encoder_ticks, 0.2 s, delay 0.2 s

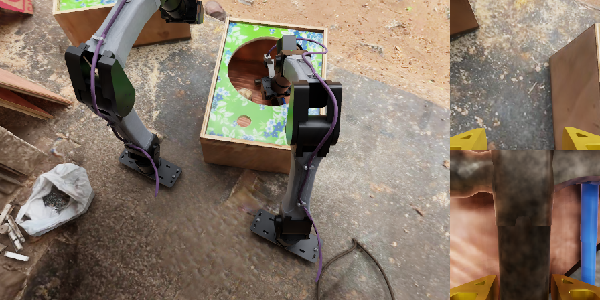R joints 27 123 92 -45 -6 -12, 402 -6 35, 15 20 -97, 64 -77 -6, 26. L joints 7 88 91 -61 1 -11, 377 274 263, 54 5 -84, 28 -95 12, 40. Camera -166 -124 866, 35 18 -92, 46 -89 0
2355,3452,3089,1540,1975,1913,26,2129,3047,3086,1356,2063,1919,40

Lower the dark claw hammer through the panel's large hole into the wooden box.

2356,3455,3078,1560,1975,1914,0,2129,3047,3086,1356,2063,1919,40
